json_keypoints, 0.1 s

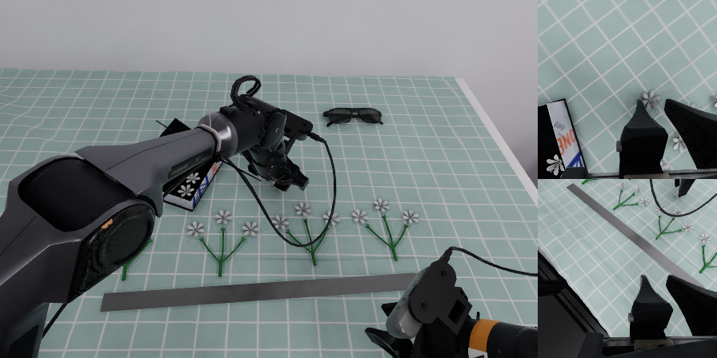R 147 -137 87, 41 45 -79, 73 -68 -1, 35. L 434 -6 32, 28 -21 -94, -60 -80 0, 35. Camera 26 34 542, 63 -3 -78, -1 -100 4
{"right": {"points": [97.3, -191.0, 182.4, 126.3, -118.0, 87.5, 166.8, -155.9, 86.9]}, "left": {"points": [401.2, 19.3, 144.9, 417.7, -28.0, 32.4, 450.8, 16.6, 32.2]}}

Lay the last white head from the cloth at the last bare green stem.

{"right": {"points": [97.2, -191.0, 182.2, 125.8, -118.1, 87.1, 166.6, -155.8, 86.7]}, "left": {"points": [401.9, 18.2, 139.3, 418.7, -29.0, 26.8, 452.0, 15.6, 26.8]}}
